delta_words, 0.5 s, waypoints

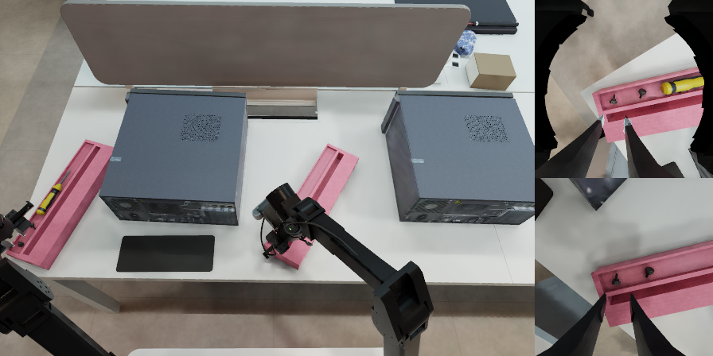R 47 920 352, -17 97 18, 71 -1 71, 32. L -651 905 339, -20 97 12, 54 1 84, 31. Camera 999, 1 86 50, 100 -1 0

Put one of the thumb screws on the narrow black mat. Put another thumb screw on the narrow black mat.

R left 9 down 28 away 5 ccw 1 close 5 L left 16 down 40 away 1 tipaway 1 ccw 2 tipleft 1 close 5
